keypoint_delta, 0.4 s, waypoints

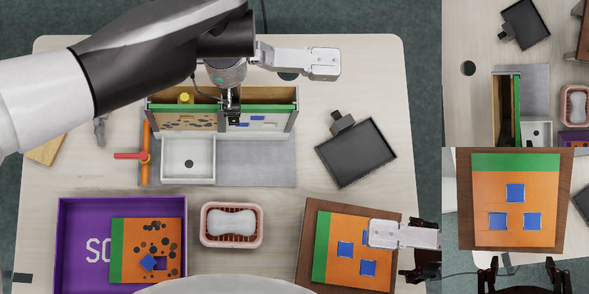R 319 950 61, -23 97 3, 14 0 99, 68. L 24 871 302, 11 99 0, -1 0 -100, 23. Camera 1092, 0 97 25, 100 0 0

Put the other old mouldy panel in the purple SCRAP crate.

R500500500500500495501500504 L403500502492501494492501503
